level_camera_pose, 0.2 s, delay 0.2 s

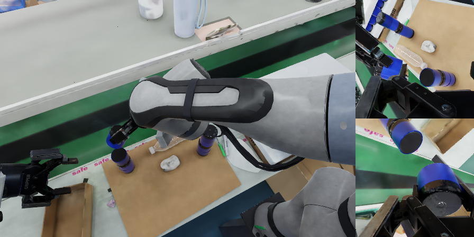R -190 556 259, -70 69 -16, -29 -49 -82, 59. L -282 528 126, 74 63 23, -31 63 -72, 88. Camera 852, 0 87 50, 100 0 0
R453639315430569484471451418059 L429632281574563523469563428088

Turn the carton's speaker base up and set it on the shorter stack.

R449641313445583492466469411019 L421629273546587518442544431088
